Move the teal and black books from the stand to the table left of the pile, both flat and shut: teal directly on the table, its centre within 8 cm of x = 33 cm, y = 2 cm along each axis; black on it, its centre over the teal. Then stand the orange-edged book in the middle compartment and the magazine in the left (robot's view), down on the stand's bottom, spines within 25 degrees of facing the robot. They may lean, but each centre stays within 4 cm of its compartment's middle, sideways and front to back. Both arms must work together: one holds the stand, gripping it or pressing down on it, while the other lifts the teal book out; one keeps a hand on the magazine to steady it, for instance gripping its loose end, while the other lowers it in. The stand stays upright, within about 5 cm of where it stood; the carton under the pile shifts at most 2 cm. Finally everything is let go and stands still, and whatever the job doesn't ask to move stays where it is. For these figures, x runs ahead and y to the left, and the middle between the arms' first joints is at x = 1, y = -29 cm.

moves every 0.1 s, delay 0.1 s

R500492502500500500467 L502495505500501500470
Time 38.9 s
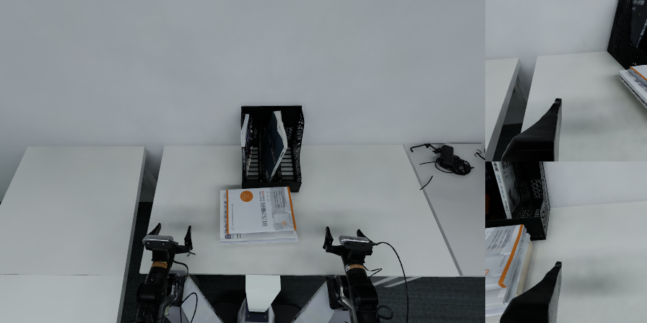C556 R586726330512537592599501487100 L430717331501521598600504498099

R499484504499500500467 L505490510501502500470
R498468509498499500470 L510480521502505500484
R498454514499498500486 L515471531504507500500
R498449518499498499494 L518469536506507500500
R498452520 L518472537506506500500
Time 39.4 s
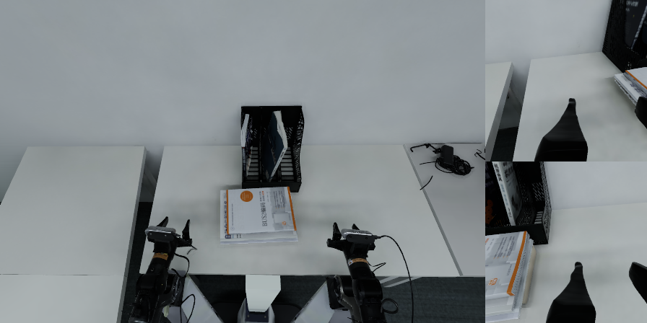C556 R585717332511540591599502488056 L433713338507523597600505492069

R498456521498499499500 L518476537505505500500
R498469516 L513482527504503499500
R497472518 L516486527505503499500
R496471522498499499500 L520490530504504500500
R496466527497499499500 L524490536504505500500
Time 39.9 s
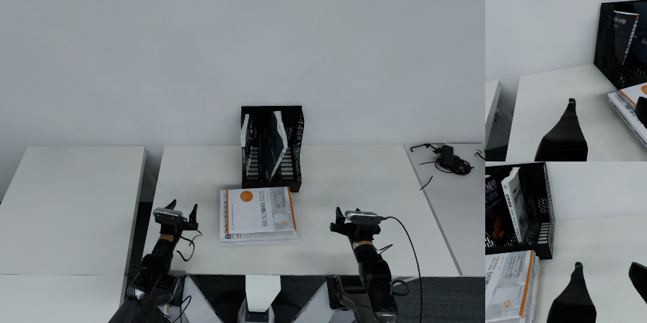C556 R584702340509542590599502489055 L441707350514519597599505484069

R497473521 L518490528504503500500
R496476523 L522492526505503499500
R495476527498499499500 L527495526505504499500
R495472532498499499500 L531496530505503499500
R496477525 L523495524504502499500
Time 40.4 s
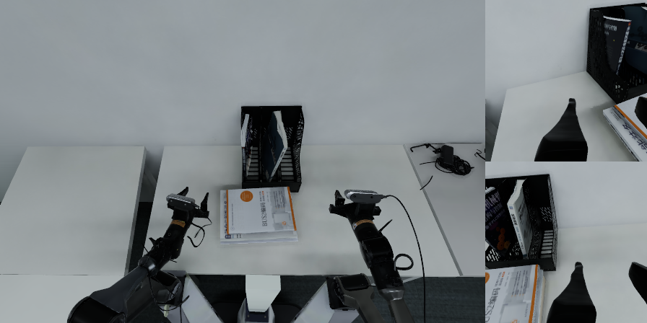C556 R583691350508545589600502491055 L451706362520516597597507478069

R495481527498500498500 L525495522505501498500
R494482532497500498500 L531496521505501497500
R492479537 L536495524506501497500
R494484528 L526496519504500498500
R493487529499499499500 L527494518504500497500
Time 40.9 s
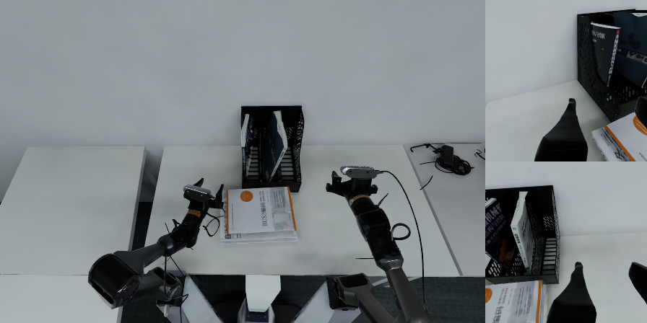C556 R580683362508547588600501491055 L463707370524512596597506475069

R491488534498499499500 L532495518505501497500
R489486540 L538495521505501497500
R491489530498499499500 L528495516504500497500
R490494531 L529495515504500498500
R489493534498499498500 L533496516504499498500
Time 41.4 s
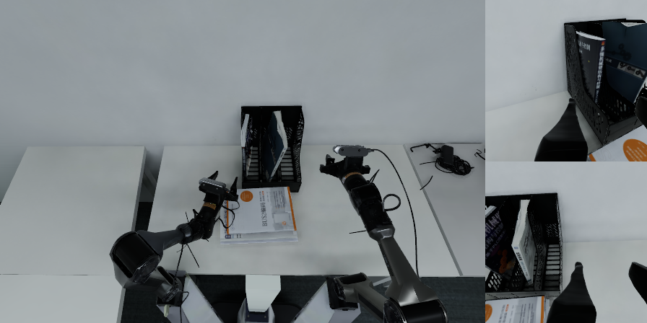C556 R577680376507551586600500492055 L476706377526507596596504474069

R486494541 L539497518505499498500
R490495531 L528497514504499498500
R489498530 L529498511504498499500
R487499534499500498500 L534499510504496500500
R485500540498499498500 L540499510504496501500
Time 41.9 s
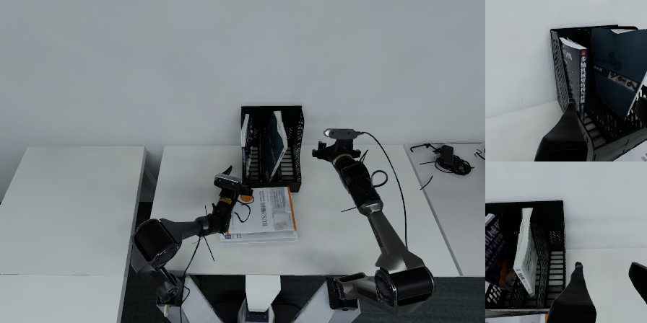C556 R572679390507552585600499493055 L490706382526503597597503474069

R489500530 L529499508503496501500
R488503529 L529500506502495502500
R485505532 L534501505503494503500
R482507537499499499500 L540501505503493503500
R487505529 L530502503502494503500
